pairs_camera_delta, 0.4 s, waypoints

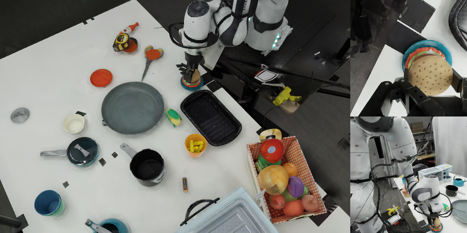R 71 -173 1231, -1 51 86, -40 79 -47, 67. Camera 1023, 0 -50 -86

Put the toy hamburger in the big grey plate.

position x=+2 y=-22 z=-34 rotation rx=+0.6 ry=+0.2 rz=-0.5 grip=-41
